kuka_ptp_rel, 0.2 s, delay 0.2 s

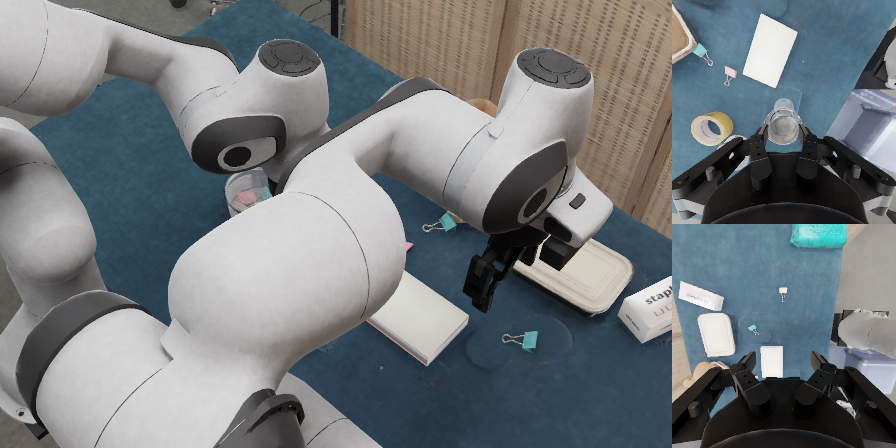R joints 1 -40 1 -153 0 112 45, 330 -244 304, -2 -2 -100, -100 -3 2, 85. L joints -12 -31 -27 -163 -19 134 -2, 273 49 185, 1 0 -100, -91 -42 0, 47. Camera -255 -526 1178, 45 43 -78, 69 -72 0

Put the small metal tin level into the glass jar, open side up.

L: GRIP(6.4)
